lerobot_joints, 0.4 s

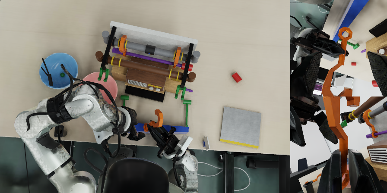R joints 17 -3 16 -25 30 -6 50, 200 -5 158, 54 72 44, 84 -45 -30, 9. L joints -107 66 -64 -15 22 -78 -39, 191 32 189, 7 -44 -90, 86 48 -16, 61. Camera 77 -5 940, 26 3 -97, 13 -99 0
{"right_j1.pos": 17.3, "right_j2.pos": -3.1, "right_j3.pos": 15.6, "right_j4.pos": -25.1, "right_j5.pos": 30.3, "right_j6.pos": -6.5, "right_j7.pos": 49.6, "right_grip.pos": 12, "left_j1.pos": -106.8, "left_j2.pos": 65.5, "left_j3.pos": -63.7, "left_j4.pos": -15.1, "left_j5.pos": 21.9, "left_j6.pos": -77.9, "left_j7.pos": -39.1, "left_grip.pos": 74}

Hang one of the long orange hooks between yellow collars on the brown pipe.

{"right_j1.pos": 9.3, "right_j2.pos": -6.8, "right_j3.pos": 9.3, "right_j4.pos": -39.4, "right_j5.pos": 26.7, "right_j6.pos": 7.8, "right_j7.pos": 33.4, "right_grip.pos": 0, "left_j1.pos": -101.8, "left_j2.pos": 76.3, "left_j3.pos": -66.5, "left_j4.pos": -18.4, "left_j5.pos": 18.0, "left_j6.pos": -71.7, "left_j7.pos": -39.9, "left_grip.pos": 30}
